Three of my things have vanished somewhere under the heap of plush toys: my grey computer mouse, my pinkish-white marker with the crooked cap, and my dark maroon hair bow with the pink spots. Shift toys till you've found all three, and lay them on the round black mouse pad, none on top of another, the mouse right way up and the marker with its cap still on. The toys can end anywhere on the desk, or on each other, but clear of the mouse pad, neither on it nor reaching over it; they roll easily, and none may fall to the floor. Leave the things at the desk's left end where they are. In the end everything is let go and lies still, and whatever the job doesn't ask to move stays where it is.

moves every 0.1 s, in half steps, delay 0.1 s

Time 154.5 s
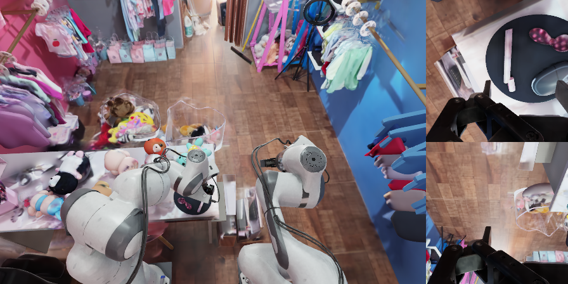C556 R559718370497588548400500494088e550677220 L481786369500600501407499536087e428651292

L500482500
L497498503
L497504503
L496502505
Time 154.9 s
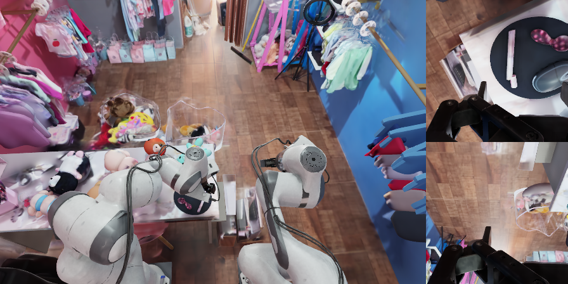C556 R559718370497588548400500494088e550677220 L481784368501600501407501536088e423650290

L498502506
L498502506
L499502506
L499500506
L502500505
L502500505
L502500505
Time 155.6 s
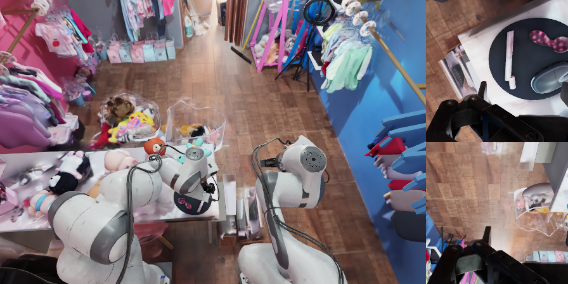C556 R559718370497588548400500494088e550677220 L481784368500600501406500535088e423650291

L503500503
hold
hold
hold
